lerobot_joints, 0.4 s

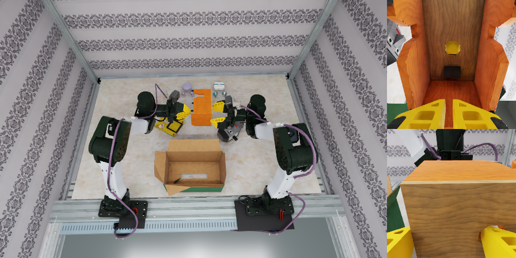R joints 10 102 47 52 -76 -3, 341 -80 205, 5 100 -1, 100 -5 -1, 58. L joints -14 113 58 58 77 -94, 361 27 202, -7 -100 0, 2 0 100, 6. Camera -151 2 956, 49 0 -87, -2 -100 -1
{"right_j1.pos": 9.8, "right_j2.pos": 101.9, "right_j3.pos": 46.7, "right_j4.pos": 52.2, "right_j5.pos": -76.3, "right_j6.pos": -2.7, "right_grip.pos": 62, "left_j1.pos": -14.4, "left_j2.pos": 113.1, "left_j3.pos": 58.5, "left_j4.pos": 58.1, "left_j5.pos": 77.0, "left_j6.pos": -93.6, "left_grip.pos": 7}

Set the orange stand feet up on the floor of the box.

{"right_j1.pos": 9.8, "right_j2.pos": 101.9, "right_j3.pos": 46.7, "right_j4.pos": 52.2, "right_j5.pos": -76.3, "right_j6.pos": -2.7, "right_grip.pos": 18, "left_j1.pos": -19.8, "left_j2.pos": 115.1, "left_j3.pos": 62.0, "left_j4.pos": 56.9, "left_j5.pos": 69.6, "left_j6.pos": -93.6, "left_grip.pos": 7}
